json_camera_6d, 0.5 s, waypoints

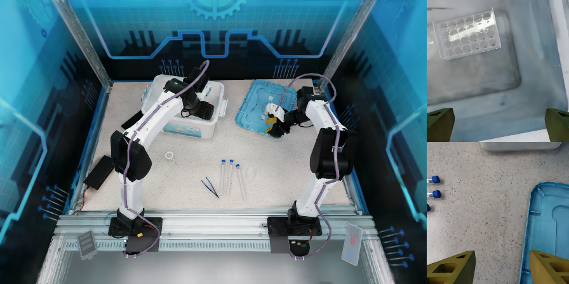R 231 -65 989, -68 23 70, 20 -85 48, 40. L -58 -124 942, 15 11 98, 93 33 -18, 70. Camera 959, 0 -50 -87
{"right": {"position": [0.231, -0.065, 0.989], "rotation": [-0.709, -0.467, -0.528, 0.204, -0.853, 0.480], "gripper": 0.040}, "left": {"position": [-0.058, -0.124, 0.942], "rotation": [0.341, -0.938, 0.054, 0.928, 0.327, -0.179], "gripper": 0.070}}

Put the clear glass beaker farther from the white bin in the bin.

{"right": {"position": [0.231, -0.065, 0.988], "rotation": [-0.709, -0.467, -0.528, 0.204, -0.853, 0.480], "gripper": 0.040}, "left": {"position": [0.074, 0.020, 0.882], "rotation": [0.557, -0.817, 0.148, 0.813, 0.500, -0.299], "gripper": 0.070}}
